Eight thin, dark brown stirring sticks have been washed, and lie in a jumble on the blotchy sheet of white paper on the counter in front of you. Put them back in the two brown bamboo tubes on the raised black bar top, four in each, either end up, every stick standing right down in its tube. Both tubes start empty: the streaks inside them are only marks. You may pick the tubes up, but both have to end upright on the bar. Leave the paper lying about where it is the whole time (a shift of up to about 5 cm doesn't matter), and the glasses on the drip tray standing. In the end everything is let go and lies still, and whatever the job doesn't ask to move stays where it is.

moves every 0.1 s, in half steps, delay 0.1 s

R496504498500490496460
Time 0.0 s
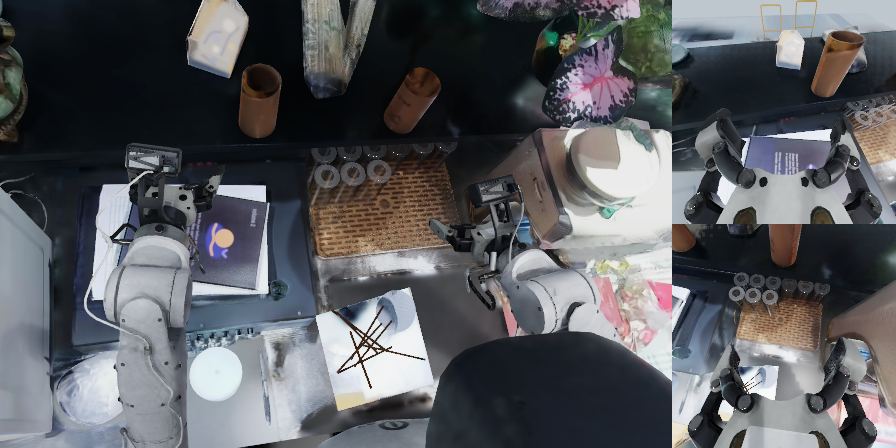C567 R596697335477560576595498530121e665698243 L476693347504528596600498497120e481716219

R491508495503478490460
R489516489506462483460
R484524482507450477460e543458475
R485528474505446474460e545450477
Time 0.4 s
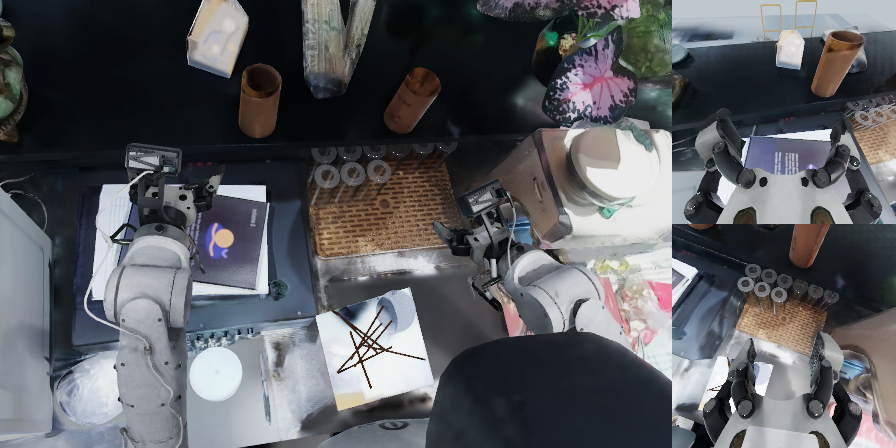C567 R592699332464561571583486555064e669694240 L476693347504528596600498497120e481716219

R487530468507446475460
R487528458507446475471
R484532448505446474485
R482530444507446475495
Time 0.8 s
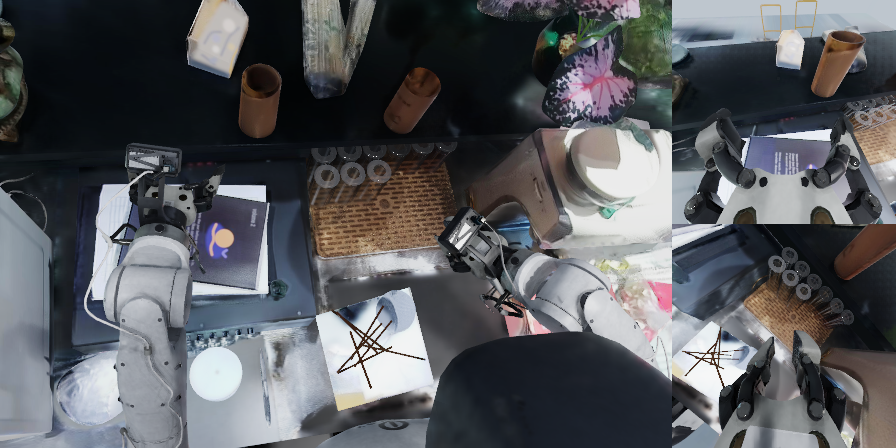C567 R588705323449565556549469581021e675685237 L476693347504528596600498497120e481716219

R482530442507446475500
R482530442507444475500
R480532441507444475500
R482530444507444475500
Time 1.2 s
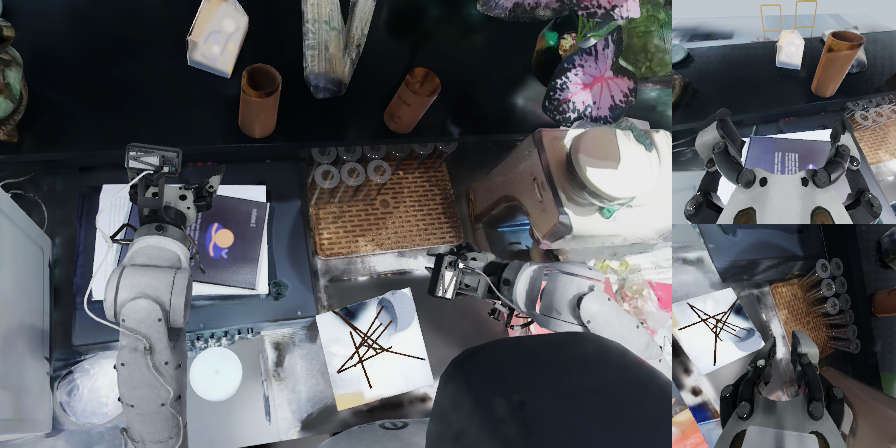C567 R585710312443572539512460591020e678680237 L476693347504528596600498497120e481716219

R480528441507444477500
R480528443509446477500e495494528
R478530443509444477500e502466538
R480530441509442475500
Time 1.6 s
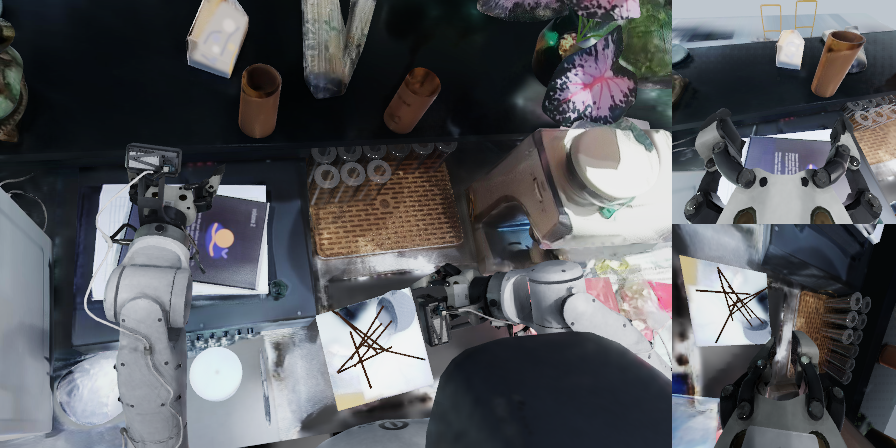C567 R581718298445582517462458582020e678676243 L476693347504528596600498497120e481716219

R484530444509444475500
R489534440509438471500e493380578
R489538434512430467500e476370592
R494546425512420461500e456360606
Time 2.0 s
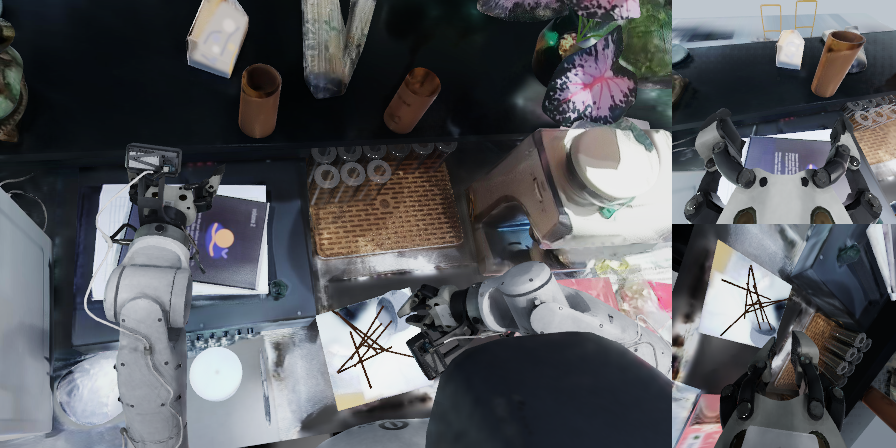C567 R576721291449586506439459568020e677665252 L476693347504528596600498497120e481716219

R499554417515412455500e433356615
R509562419518410452500e410356621
R517564423518412450500e390366616
R518558434517420454500e374392603
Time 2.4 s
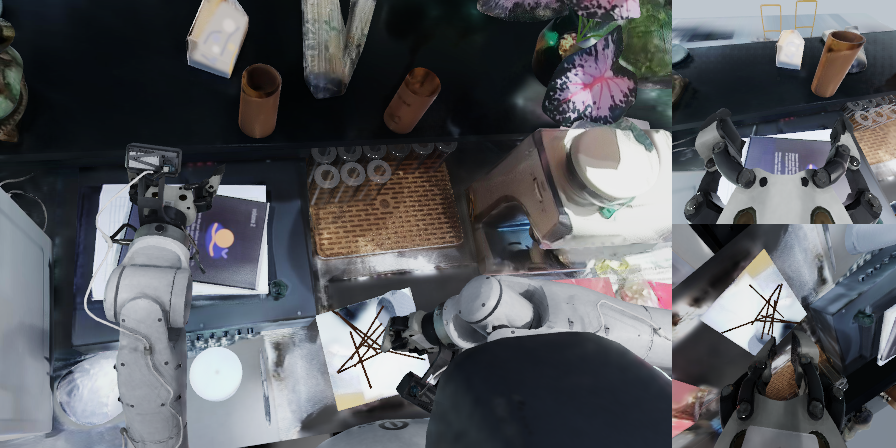C567 R572731276472596492406474522020e664648271 L476693347504528596600498497120e481716219

R502544446512434465500
R491534453507448477500
R491530459504456480500e390466544
R495524469504466484500e406464528
